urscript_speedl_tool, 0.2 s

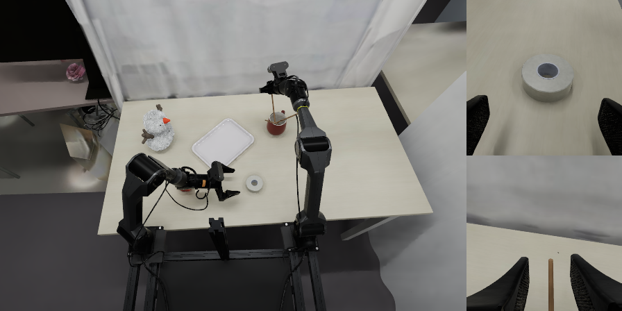R 166 824 803, -21 64 74, 96 1 27, 35. L -8 972 404, 88 45 17, 20 -3 -98, 96. Camera 1041, -1 88 48, 100 1 0

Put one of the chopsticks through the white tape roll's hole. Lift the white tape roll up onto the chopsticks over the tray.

speedl(in_tool([0.001, -0.002, 0.001, 0.00, 0.00, 0.00]), a=5) # right
rq_move(168) # right
speedl(in_tool([-0.005, 0.002, 0.030, -0.04, 0.00, 0.04]), a=5) # left
rq_move(8) # left
